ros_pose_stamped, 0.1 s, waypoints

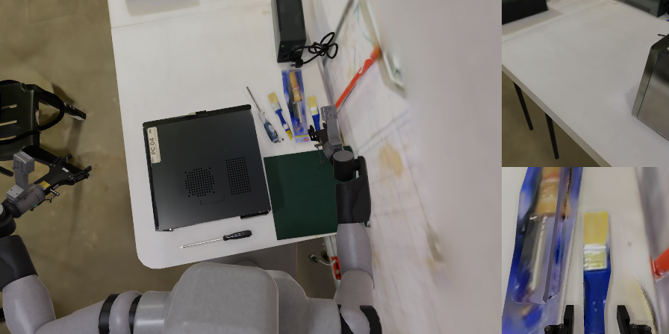R 559 -241 14, 68 15 -72, 22 -98 0, 40. L 360 531 148, 70 -40 -59, -48 -88 2, 70. Camera 167 -18 1154, 20 1 -98, 5 -100 0
right_pose: {position: {x: 0.5588, y: -0.2413, z: 0.0145}, orientation: {x: -0.922, y: -0.104, z: -0.372, w: 0.040}}
right_gripper: {position: 0.0401}
left_pose: {position: {x: 0.3599, y: 0.5309, z: 0.1481}, orientation: {x: 0.864, y: -0.215, z: 0.438, w: 0.123}}
left_gripper: {position: 0.0704}

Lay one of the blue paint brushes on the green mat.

right_pose: {position: {x: 0.5576, y: -0.2405, z: 0.0093}, orientation: {x: -0.923, y: -0.103, z: -0.370, w: 0.041}}
right_gripper: {position: 0.0392}
